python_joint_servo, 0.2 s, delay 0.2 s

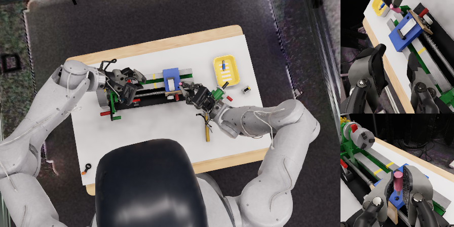R joints -18 -49 -50 -79 -5 10 -68, 431 -153 145, 74 67 -1, 67 -74 2, 11. L joints 18 -63 -3 -63 106 -30 46, 453 -7 213, -9 -84 -53, -63 46 -62, 24. Camera 155 -49 1361, 14 -3 -99, -20 -98 0
right.servo_j([-0.311, -0.852, -0.880, -1.373, -0.082, 0.173, -1.182])
right.gripper.move(0.011)
left.servo_j([0.316, -1.096, -0.047, -1.097, 1.842, -0.526, 0.798])
left.gripper.move(0.024)

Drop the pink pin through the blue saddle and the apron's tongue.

right.servo_j([-0.365, -0.874, -0.842, -1.316, -0.093, 0.157, -1.184])
right.gripper.move(0.000)
left.gripper.move(0.025)
